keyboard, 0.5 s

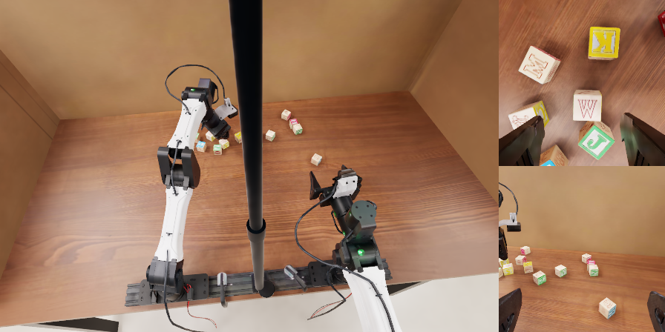R 210 691 431, -21 -1 98, 98 -1 21, 95. L -132 820 703, 26 94 23, 63 1 -77, 59. Camera 901, -2 83 55, 100 3 0

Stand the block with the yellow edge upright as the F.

L> d7 f24 s5 i1 e1 x1
